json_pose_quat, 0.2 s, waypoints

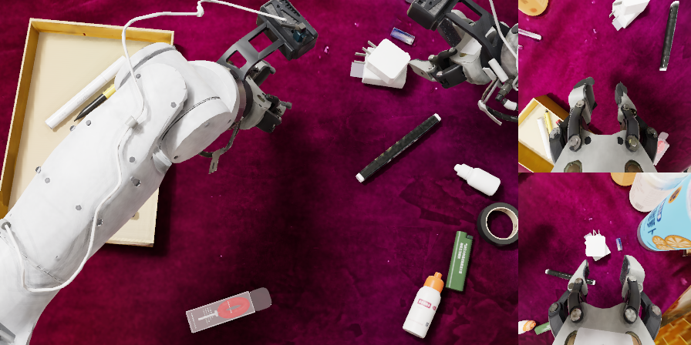R 592 -202 94, 40 51 -77, 79 -62 0, 58. L 528 8 88, 35 -41 -84, -76 -65 0, 34. Camera 218 21 911, 24 0 -97, 0 -100 0
{"right": {"position": [0.592, -0.202, 0.094], "rotation": [0.149, -0.845, -0.411, -0.308], "gripper": 0.058}, "left": {"position": [0.528, 0.008, 0.088], "rotation": [0.118, 0.871, -0.402, 0.256], "gripper": 0.034}}

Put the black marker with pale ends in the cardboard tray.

{"right": {"position": [0.589, -0.221, 0.098], "rotation": [0.154, -0.844, -0.405, -0.317], "gripper": 0.059}, "left": {"position": [0.518, -0.026, 0.082], "rotation": [0.124, 0.868, -0.407, 0.255], "gripper": 0.035}}
